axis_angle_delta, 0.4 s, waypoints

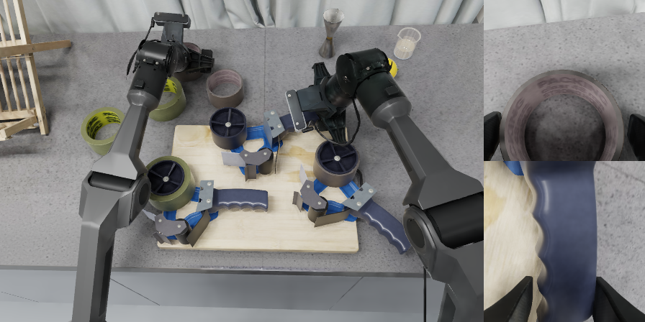R 457 -116 59, 28 19 -94, 92 23 32, 41. L 642 183 42, 68 -2 -73, -11 -99 -7, 95. Camera -3 -19 722, 47 7 -88, 3 -100 -7

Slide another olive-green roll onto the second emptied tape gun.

right position: 0.0 0.0 0.0; rotation: -0.50 0.86 0.08 0.1; gripper: 2.5
left position: 0.1 -0.3 1.2; rotation: -0.60 -0.80 -0.09 2.0; gripper: 9.6
